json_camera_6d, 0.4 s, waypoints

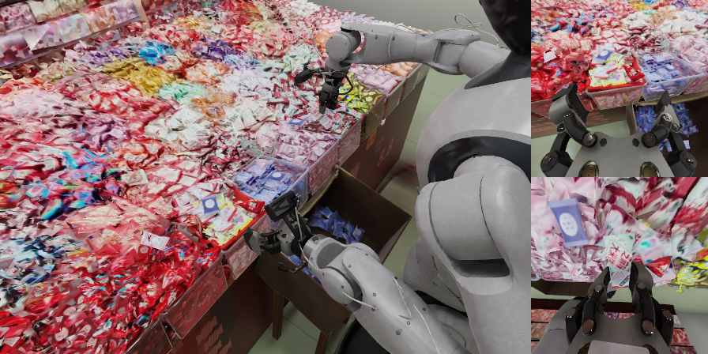R 208 -239 1216, -12 66 74, 56 -57 60, 33. L 2 104 821, -65 -31 70, 74 -47 48, 121. Camera 882, 0 -73 -69
{"right": {"position": [0.208, -0.239, 1.216], "rotation": [-0.819, -0.488, 0.302, 0.560, -0.568, 0.603], "gripper": 0.033}, "left": {"position": [0.002, 0.104, 0.821], "rotation": [-0.175, -0.829, -0.531, 0.742, -0.466, 0.483], "gripper": 0.121}}

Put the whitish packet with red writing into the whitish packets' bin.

{"right": {"position": [0.211, -0.234, 1.221], "rotation": [-0.818, -0.485, 0.309, 0.563, -0.569, 0.599], "gripper": 0.000}, "left": {"position": [0.002, 0.104, 0.821], "rotation": [-0.175, -0.829, -0.531, 0.742, -0.466, 0.483], "gripper": 0.121}}
